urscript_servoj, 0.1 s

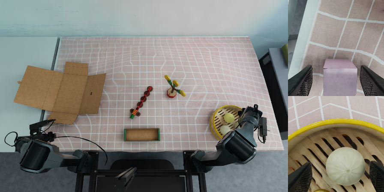R joints -48 95 -54 -16 43 66, 186 -564 65, -4 -29 -96, -98 19 -2, 73. L joints 72 92 -38 -23 34 73, 121 532 20, 20 6 -98, 29 -96 0, 60. Camera 6 -21 1016, 35 0 -94, 0 -100 0
servoj([-0.8328, 1.6504, -0.9355, -0.2790, 0.7542, 1.1439]) # right
rq_move(68) # right
servoj([1.2530, 1.5990, -0.6563, -0.3965, 0.5929, 1.2703]) # left
rq_move(102) # left

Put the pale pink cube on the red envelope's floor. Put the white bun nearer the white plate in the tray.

servoj([-0.8374, 1.6752, -0.8956, -0.3071, 0.7053, 1.1750]) # right
rq_move(66) # right
servoj([1.2509, 1.6033, -0.6431, -0.4012, 0.5852, 1.2801]) # left
rq_move(100) # left
